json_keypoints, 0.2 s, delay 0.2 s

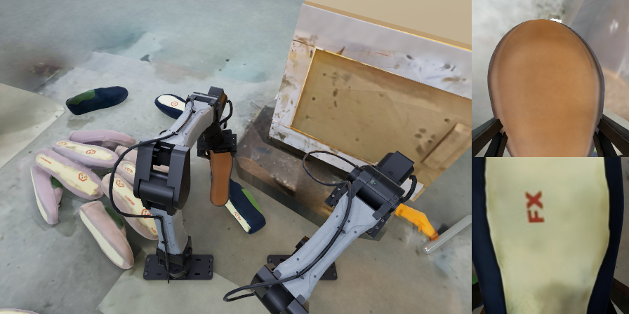R 85 -272 220, 24 -25 -94, -70 -72 2, 78. L 326 64 118, 5 -18 -98, 1 -98 18, 77. Camera -181 27 849, 56 -1 -83, 0 -100 2
{"right": {"points": [56.4, -242.3, 333.1, 118.9, -236.9, 219.6, 50.6, -307.5, 221.2]}, "left": {"points": [319.7, 85.9, 236.0, 326.4, 16.5, 127.1, 325.2, 111.4, 109.3]}}

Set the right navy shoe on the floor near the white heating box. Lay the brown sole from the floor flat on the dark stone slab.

{"right": {"points": [26.2, -276.2, 333.2, 69.9, -291.4, 218.7, 24.0, -326.8, 220.6]}, "left": {"points": [261.4, 42.0, 274.9, 284.3, -14.1, 167.6, 271.2, 38.3, 152.1]}}
